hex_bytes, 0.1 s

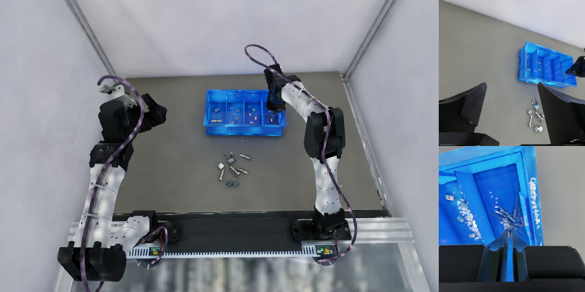R 205 879 643, 14 90 42, 97 -3 -24, 4. L -249 651 480, 13 37 92, 92 -39 3, 84. Camera 952, -4 88 47, 100 4 0

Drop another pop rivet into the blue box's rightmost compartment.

8027FB7FE800800800FFF800800800800800800000
